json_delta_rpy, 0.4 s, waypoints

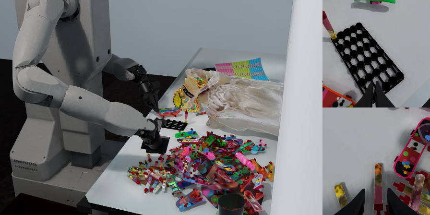R 510 -298 34, 1 64 -77, 100 -2 0, 29. L 387 29 58, 62 -46 -64, -60 -80 0, 4. Camera 975 -1714 903, -28 87 -41, 95 31 0

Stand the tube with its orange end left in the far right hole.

{"right": {"position": {"x": 3.1, "y": 9.4, "z": -7.1}, "rotation": {"roll": 0.1, "pitch": -0.3, "yaw": -0.1}, "grip": 0.33}, "left": {"position": {"x": 0.2, "y": 0.0, "z": 0.3}, "rotation": {"roll": 0.0, "pitch": -0.1, "yaw": 0.1}}}
